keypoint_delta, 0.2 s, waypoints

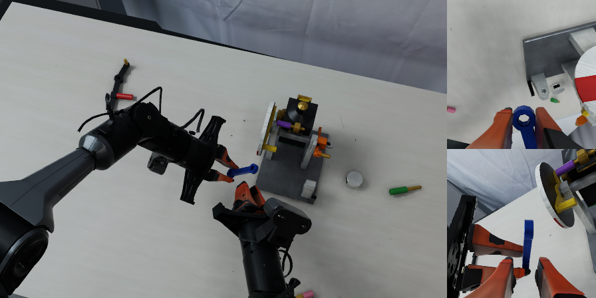R 44 719 253, -12 32 94, 76 64 -12, 20. L 8 760 309, 66 75 -4, 35 -26 90, 18. Camera 895, 0 91 42, 100 0 0

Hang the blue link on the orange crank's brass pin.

R498504500497499500504504498 L500500500493505484506495516
